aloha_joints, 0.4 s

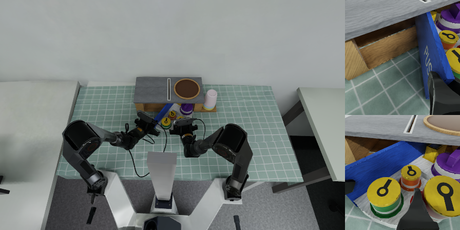R joints 59 106 -30 52 -54 -17, 313 -67 76, 88 20 -43, 23 -97 1, 44. L joints -41 98 -25 -15 -38 5, 307 70 72, 72 -45 -53, -52 -85 0, 8. Camera -162 -24 914, 52 0 -85, 3 -100 2
[-0.708, 1.706, -0.437, -0.259, -0.661, 0.082, 0.08, 1.022, 1.858, -0.523, 0.907, -0.935, -0.295, 0.44]

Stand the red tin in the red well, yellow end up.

[-0.708, 1.706, -0.437, -0.259, -0.661, 0.082, 0.02, 1.025, 1.864, -0.541, 0.892, -0.964, -0.275, 0.00]
